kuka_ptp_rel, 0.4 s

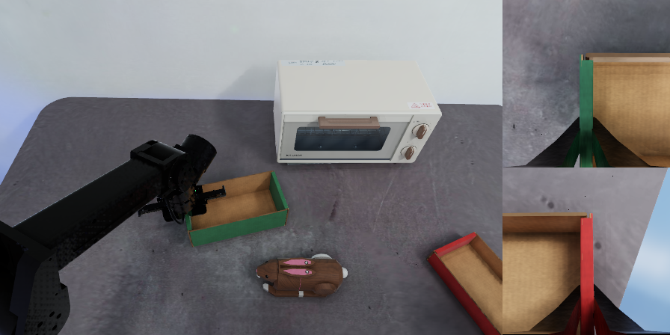R joints -62 70 28 -17 1 6, 125 -547 26, 19 -46 -87, -93 -38 0, 8. L joints -28 113 93 -57 -9 -41, 392 126 84, 25 6 -97, 25 -97 0, 8. Camera 3 -5 739, 62 -1 -79, -1 -100 1

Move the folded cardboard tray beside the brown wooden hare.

R: GRIP(0.0)
L: PTP_REL {A1 -1.10, A2 3.75, A3 1.90, A4 2.14, A5 0.25, A6 1.08}
L: GRIP(0.0)
